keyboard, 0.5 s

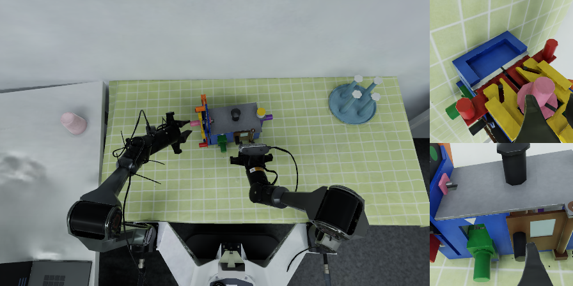R 63 894 305, -15 50 86, 99 14 9, 33. L -150 862 366, 50 63 60, -12 -63 77, 30. Camera 999, -5 94 33, 100 6 0

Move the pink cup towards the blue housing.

R> x1 L> a43 r1 w12 k4 q6 l4 x1
